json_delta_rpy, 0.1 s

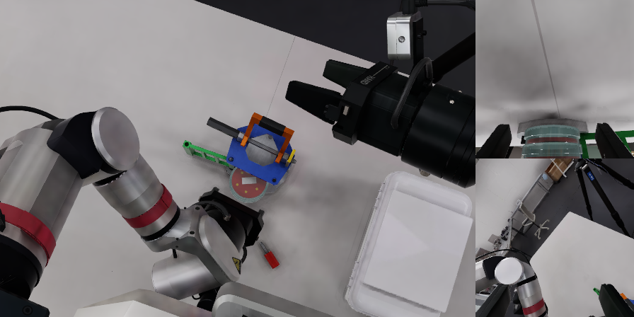R 365 -5 461, 16 94 -31, 62 -34 -71, 87. L 236 46 33, 50 -7 -86, 12 99 0, 82. Camera 165 19 1067, 15 5 -99, 33 -94 0

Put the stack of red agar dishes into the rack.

{"right": {"grip": 1.00}, "left": {"position": {"x": 0.9, "y": -0.7, "z": 0.0}}}
